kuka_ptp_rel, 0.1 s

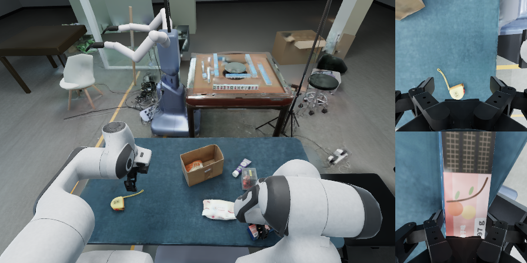R joints 3 -2 -12 -174 -2 156 15, 222 -283 32, -27 3 -96, -89 -39 24, 57. L joints 1 -41 -1 -153 1 112 46, 330 255 324, 0 3 -100, -100 2 0, 85. Camera -108 -36 1072, 70 3 -71, 2 -100 -3

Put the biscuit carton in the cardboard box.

R: PTP_REL {A1 -0.12, A2 -0.63, A3 -0.05, A4 0.14, A5 -0.61, A6 -1.03, A7 0.24}
R: GRIP(16.9)
